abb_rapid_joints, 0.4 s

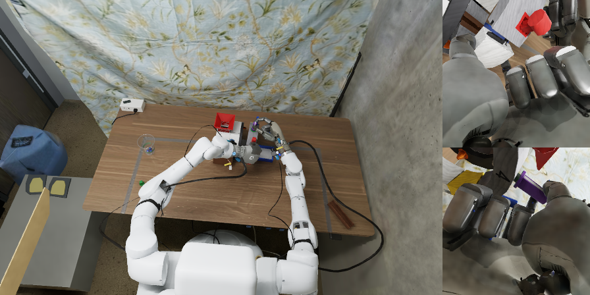R joints -32 -19 -12 -64 15 17 21, 721 -126 266, 20 98 0, -98 20 7, 15, tips -32 -159 231, -31 -184 232, -9 -152 134, 12 -153 130, 32 -157 124. L joints 3 17 54 -83 130 -52 27, 635 -112 159, 84 -10 -53, -16 -98 -7, 46, tips -57 142 228, -58 200 230, -23 155 127, -2 156 126, 18 164 119. Camera -106 5 1329, 54 2 -84, 6 -100 1
T_ROB_R: MoveAbsJ [-32.3,-18.8,-11.8,-63.7,14.9,17.4,20.8], vmax, fine, tool0;
T_ROB_R: g_MoveTo 15.1;
T_ROB_R: Set_thumb [-32.3,-159.5,231.3];
T_ROB_R: Set_index [-30.9,-183.7,231.7];
T_ROB_R: Set_middle [-9.4,-151.7,133.9];
T_ROB_R: Set_ring [12.0,-153.3,129.6];
T_ROB_R: Set_little [31.9,-156.6,123.7];
T_ROB_L: MoveAbsJ [3.3,17.2,54.5,-83.3,130.1,-51.6,26.6], vmax, fine, tool0;
T_ROB_L: g_MoveTo 45.7;
T_ROB_L: Set_thumb [-57.5,141.6,228.5];
T_ROB_L: Set_index [-57.6,200.4,230.0];
T_ROB_L: Set_middle [-23.0,155.4,127.5];
T_ROB_L: Set_ring [-2.0,156.2,125.9];
T_ROB_L: Set_little [18.4,164.2,119.5];

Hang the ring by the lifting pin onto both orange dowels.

T_ROB_R: MoveAbsJ [-32.3,-18.8,-12.0,-63.7,14.8,16.9,20.9], vmax, fine, tool0;
T_ROB_R: g_MoveTo 0.0;
T_ROB_R: Set_thumb [-32.5,-159.2,231.4];
T_ROB_R: Set_index [-30.9,-183.6,231.6];
T_ROB_L: MoveAbsJ [3.4,17.1,54.7,-83.2,130.2,-51.7,26.6], vmax, fine, tool0;
T_ROB_L: g_MoveTo 0.0;
T_ROB_L: Set_thumb [-57.5,141.5,228.5];
T_ROB_L: Set_middle [-23.0,155.3,127.6];
